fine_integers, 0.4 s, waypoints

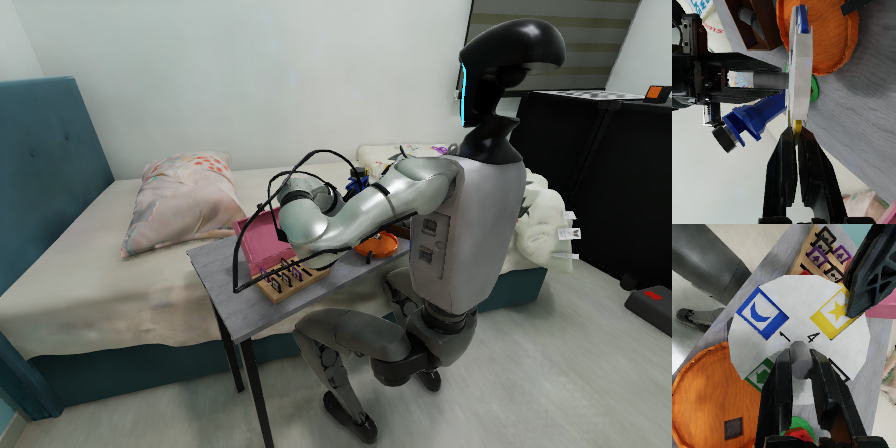R 226 38 207, -3 79 -61, 73 44 53, 15. L 234 97 229, 29 -76 -59, 15 64 -75, 4. Camera -272 501 563, 70 -51 -49, -59 -81 0
22567,3798,20696,-9899,-23292,-11208,1493,23362,9715,22896,90,25380,-12090,364

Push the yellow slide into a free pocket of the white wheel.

22476,3841,20650,-9898,-23333,-11220,0,23322,9172,22583,175,25386,-12129,0
